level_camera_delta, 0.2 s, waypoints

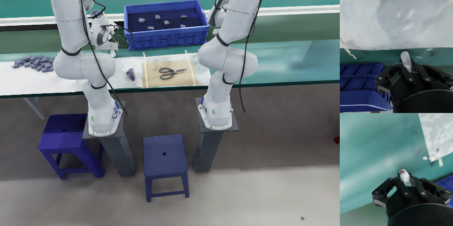R 344 905 1228, 0 100 0, -93 0 38, 33. L -404 890 1194, -3 94 34, -100 -1 -6, 32. Camera 934, -1 80 59, 100 1 0

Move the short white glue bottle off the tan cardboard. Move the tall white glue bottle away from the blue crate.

R500500500500500500527 L500500500500500500527
